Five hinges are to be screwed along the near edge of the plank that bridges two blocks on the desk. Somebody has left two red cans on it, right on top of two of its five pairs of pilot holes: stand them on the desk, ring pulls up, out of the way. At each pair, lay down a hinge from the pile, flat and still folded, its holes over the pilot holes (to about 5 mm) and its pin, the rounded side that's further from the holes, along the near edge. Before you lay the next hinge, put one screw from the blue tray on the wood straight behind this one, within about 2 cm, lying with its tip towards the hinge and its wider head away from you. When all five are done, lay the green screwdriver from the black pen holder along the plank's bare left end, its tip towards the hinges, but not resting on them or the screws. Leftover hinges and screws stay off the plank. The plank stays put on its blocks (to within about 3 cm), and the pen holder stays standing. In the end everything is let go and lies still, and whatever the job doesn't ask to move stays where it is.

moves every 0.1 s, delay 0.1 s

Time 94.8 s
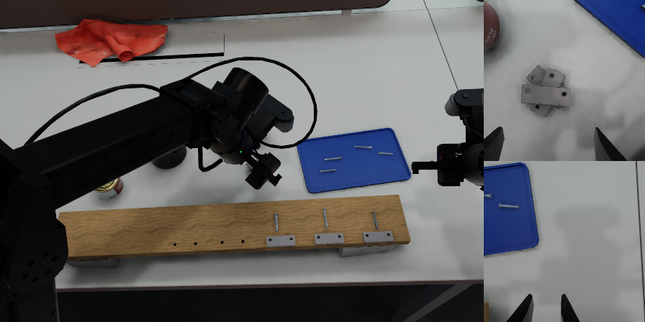C558 R570645334501587550600500498020 L490660348524594524568501426059

L502506504
L501506505500503500500
L501506505
L501505504
L502502502
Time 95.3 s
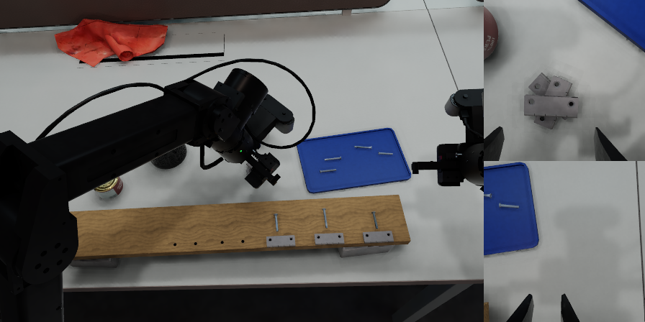C558 R570645334501587550600500498020 L490663350524594523566501425059

hold
hold
hold
hold
L503509503500502499500
L505519505
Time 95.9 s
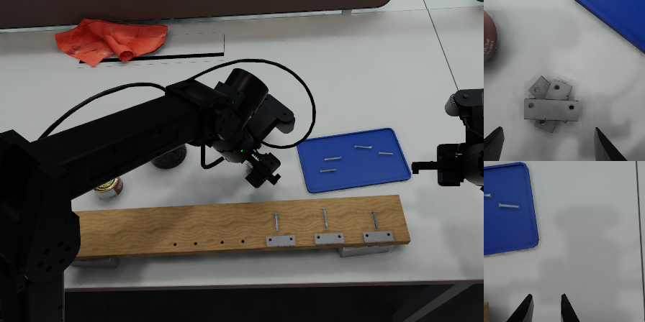C558 R570645334501587550600500498020 L491664350525594523565501424059

L504516504
L501514501
L501513500
L500512500
L499506499499500501495
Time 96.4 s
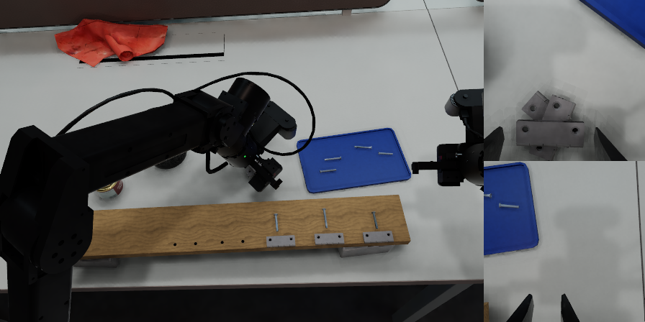C558 R570645334501587550600500498020 L492671351526594523564501423059

L500501500500500500495
L500500499500500500493
L499501499500500500493
L499501499499500500493
L500500499500500500493
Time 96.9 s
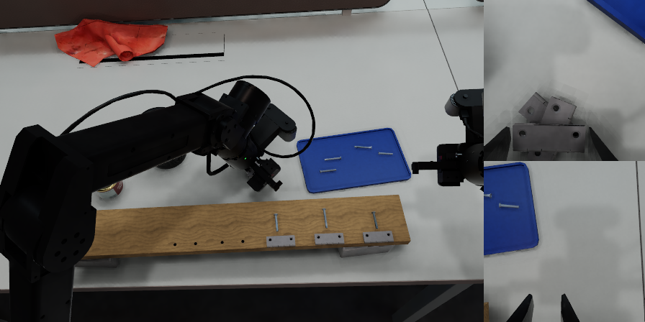C558 R570645334501587550600500498020 L492672351526594522564501423048

L500500499500500500493
L500500499500500500494
L500500499500500501495
L500500499500500501495
L499487499500500501506
L499475500
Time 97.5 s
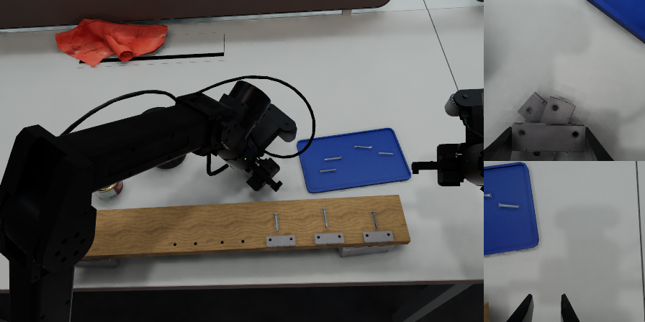C558 R570645334501587550600500498020 L492671351525594522564501423045

L500478501
L500487501
L499497500
L499498501
L499498501
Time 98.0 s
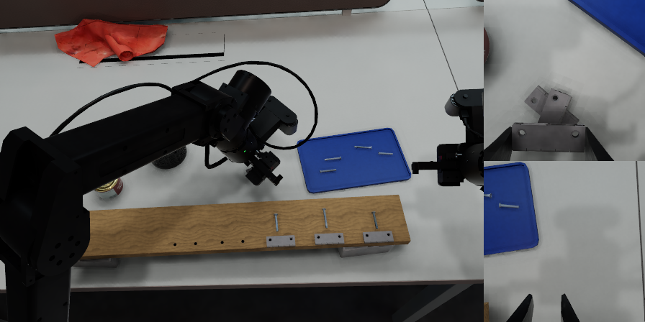C558 R570645334501587550600500498020 L492666351525594522564501423045

L500498501
L500498501
L500498501
L500498501
hold
hold
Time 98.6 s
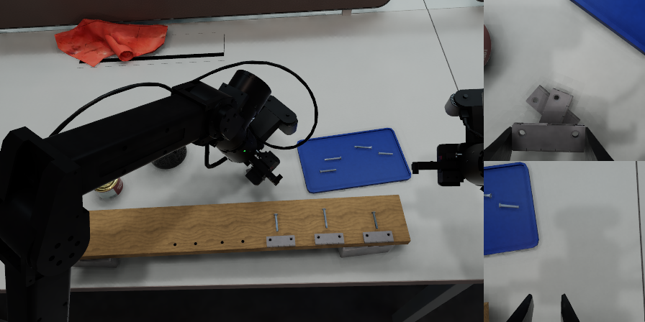C558 R570645334501587550600500498020 L492666351525594522564501423045

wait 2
L499490492500495499500
L499480483500489499500
L496473473499483499500
L492473467498480500500
L484481466498479500500
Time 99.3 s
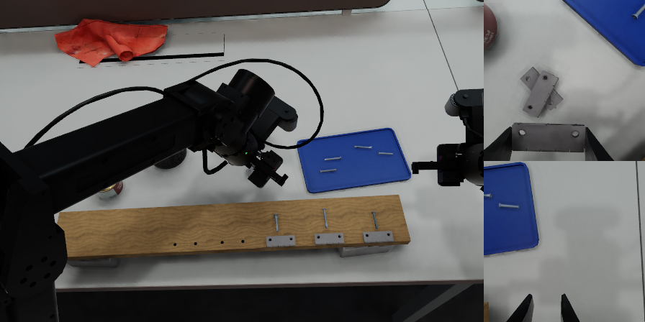C558 R570645334501587550600500498020 L491655343522594527576501434045

L480487468499480500500
L483493476499484501500
L481497477499484501500
L477500474499483500500
L478501478499485500500
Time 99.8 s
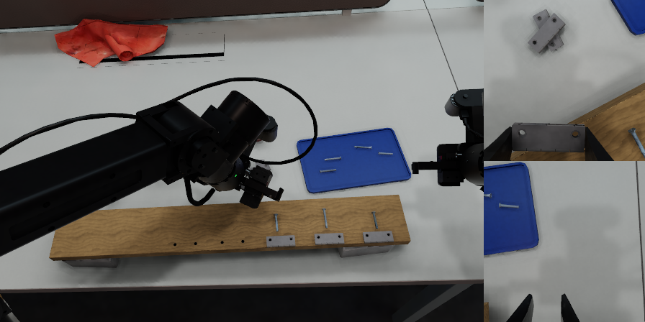C558 R570645334501587550600500498020 L482650329515594531590501456045

L478502479500485500500
L475505476499483501500
L478505479499485501500
L478505480500485501500
L477505480500485501500
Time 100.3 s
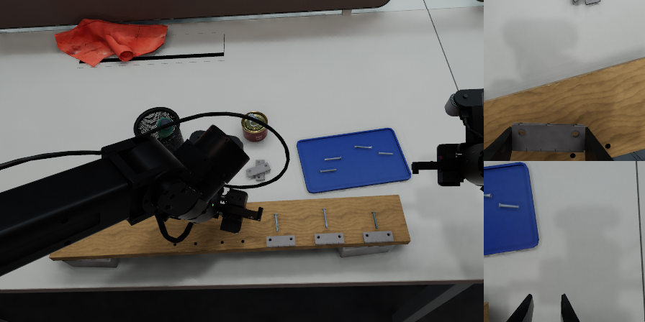C558 R570645334501587550600500498020 L473650319508594534597500477045

L478504480500486501500
L484504487500490501500
L487506490499492501500
L488506491499492501500
L488506491500493502500
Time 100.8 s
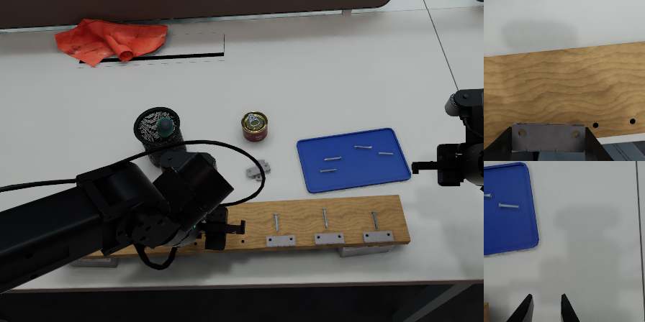C558 R570645334501587550600500498020 L466650312504594534600499492045

L490506492500494502500
L491505493500495502500
L492505494500495502500
L491505495500495502500
L491505495500496502500
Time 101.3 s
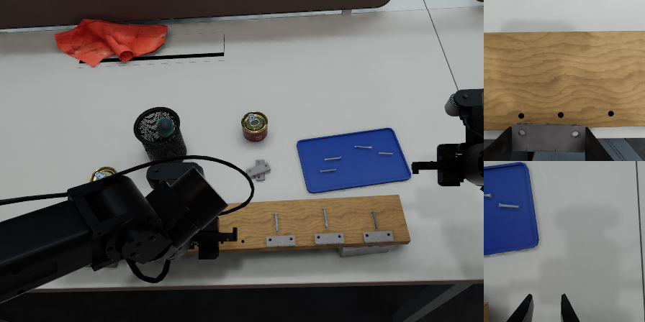C558 R570645334501587550600500498020 L464651308501594535600499499045

L492504496500497502500
L495504497500498502500
L496504499
L497504500
L497503500
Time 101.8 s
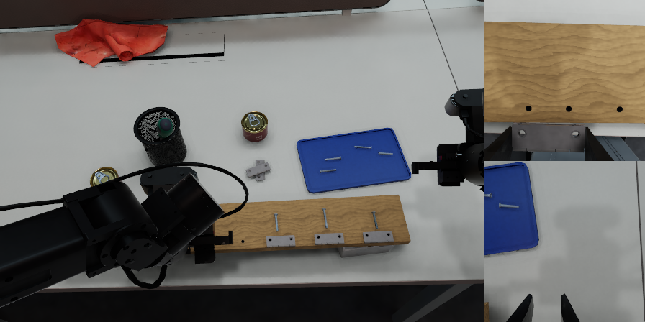C558 R570645334501587550600500498020 L462652307501594535600499501045

L497503500
L497503500
L498503500
L498502500
hold
hold
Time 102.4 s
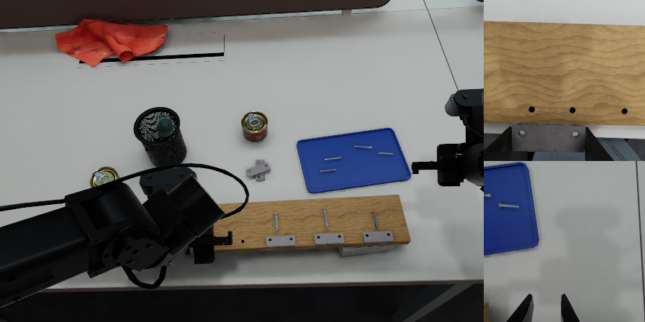C558 R570645334501587550600500498020 L462652307499594535600501502045

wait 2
L501508503
L501515506
L502516505
L503512503
L503507502
L503502501
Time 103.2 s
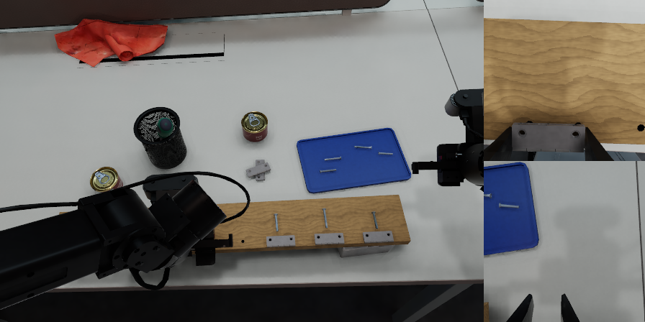C558 R570645334501587550600500498020 L461658308498594535600501503045

L502502500500500499514
L502502500499500499513
L502502500499500499509
L503503499
L503502499
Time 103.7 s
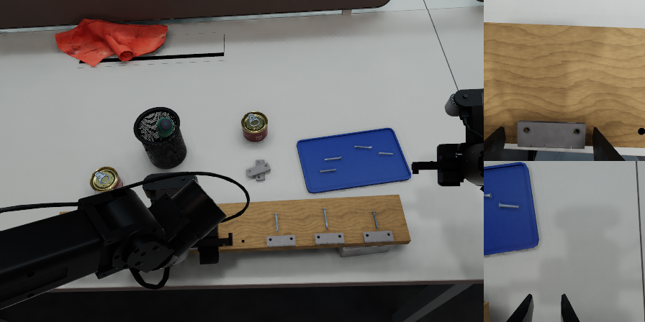C558 R570645334501587550600500498020 L461658309498593536600501503057

L503502498
L502489498
L501477498
L499479499
L498489500
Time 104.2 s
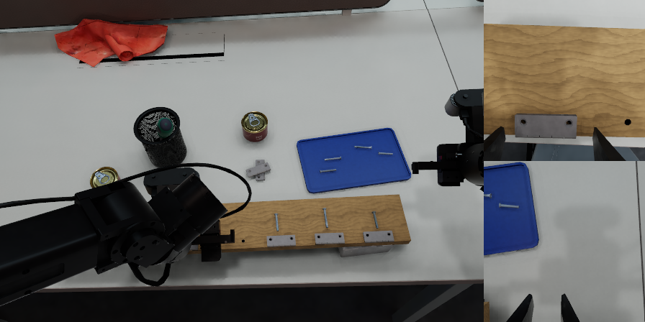C558 R570645334501587550600500498020 L462653309499594534600500502057

L497497499
L499497500
L499497500
L499497501
L499497501
L499497501
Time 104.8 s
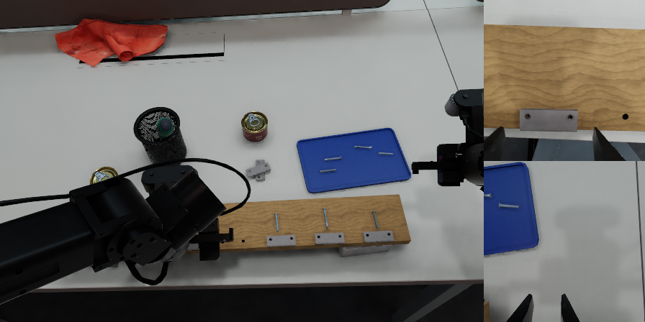C558 R570645334501587550600500498020 L462653308499594534600501502057

L499498501
hold
hold
hold
R498503504500492500500 L486497504502501500500
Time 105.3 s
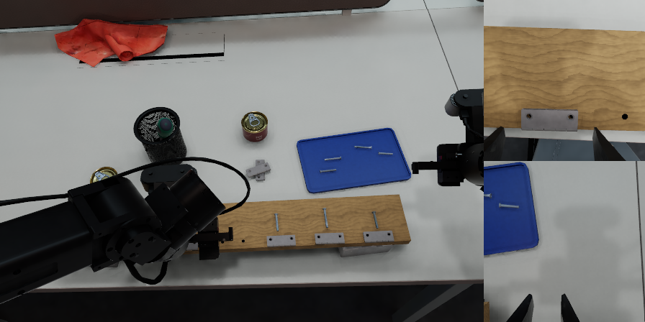C558 R570645334501587550600500498020 L462652308499594534600501502057

R495506509500484500500 L473495508
R494508511500481500500 L465494510503501500500
R493506511500482500500 L465495509503503500500
R494503510501485500500 L470495508502504500500
R495503509501486500500 L471495508502504500500
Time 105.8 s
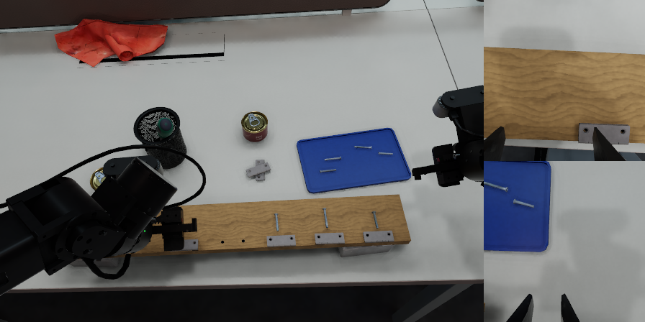C558 R568649338489587548598501521020 L446649313498592539600500504057

R495504509501486500500 L469496509502504500500
R495504509501486500500 L467495510503504500500
R496503507500489500500 L477496507502504500500
R496502506500489500500 L478496507502505500500
R495503506500488500500 L473496509502504500500
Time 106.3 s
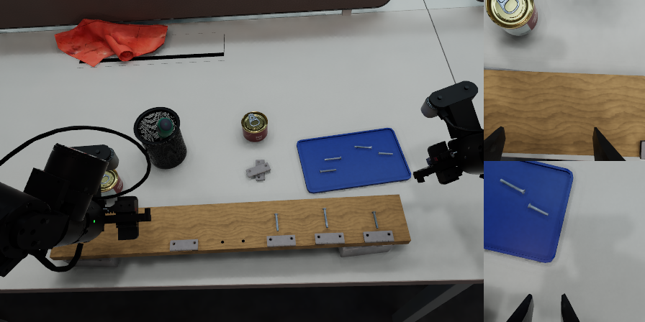C558 R566650341481587546592500538020 L432646316498590543600501502057

R494505506500486500500 L467494511503504500500
R495504504500489500500 L478496508503505500500
R496504504500489500500 L478495509503505499500
R496504505499488501500 L474495510503505499500
R495506506499486501500 L468493512504504500500
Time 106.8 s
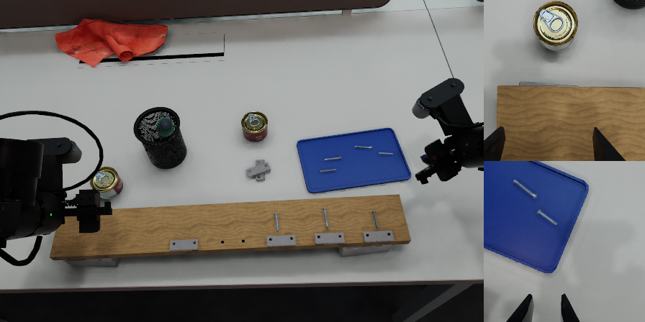C558 R565653344474587542584499554020 L416644319498589545600502502057

R495504503499489501500 L478494511504505499500
R494505504500487501500 L478493511504505499500
R494505506500485501500 L473492512504505499500
R494506506499486501500 L475493512504504500500
R493506506499483501500 L489496509503504499500
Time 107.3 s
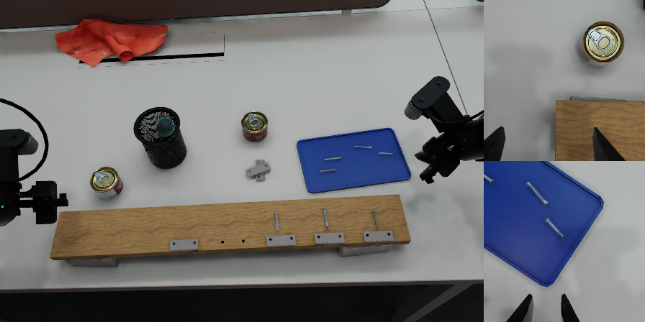C558 R564655347466587536572499569020 L402641323498587549600502501057

R492508507499480501500 L500498506502504499500
R492509508499478501500 L503498504502503499500
R491509507499477501500 L503498504502502499500
R491509507499477501500 L503498504502502499500
R491509506499477501500 L503498503
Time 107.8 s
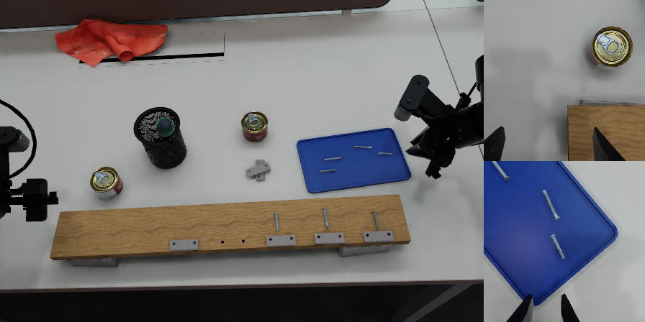C558 R561659353457587524547499588020 L401641324499587549600502499057

R493505502499485501500 L502499503
R492504500498487502500 L501499502
R492503502498487502500
R492505502498486502500
R494503498498490502500
